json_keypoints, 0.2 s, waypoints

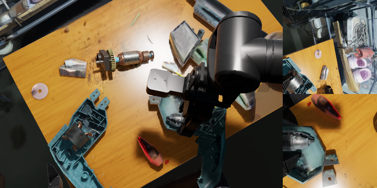R 239 -136 38, -16 26 -95, 83 -48 -27, 54. L 262 229 140, 80 -13 -58, -16 -99 0, 94. Camera 177 -2 1037, 16 -6 -99, -36 -93 0
{"right": {"points": [257.6, -166.6, 152.5, 208.1, -118.0, 47.8, 269.9, -153.9, 28.1]}, "left": {"points": [165.4, 243.9, 209.8, 252.7, 172.3, 139.6, 270.8, 285.3, 140.1]}}

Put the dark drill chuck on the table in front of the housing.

{"right": {"points": [257.4, -168.3, 149.6, 226.2, -130.0, 39.1, 253.2, -145.7, 30.8]}}
